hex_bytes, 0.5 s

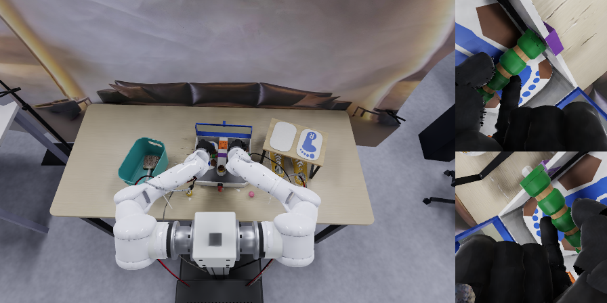R 79 1205 654, 27 96 -3, -5 -1 -100, 21, tips -40 -132 195, -20 -154 192, -42 -128 96, -29 -131 86, -8 -124 84. L -108 1236 671, 0 100 0, 5 0 100, 21, tips -11 139 198, -9 162 183, -28 134 93, -16 135 89, 2 128 78. Camera 1279, 1 87 49, 100 -1 0

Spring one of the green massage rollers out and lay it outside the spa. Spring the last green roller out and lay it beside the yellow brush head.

8F2B005C38046C37FCFFF800800800800800800800800800800800800800800800800800800800800800FFF800800800800800800800800800800800800800800800
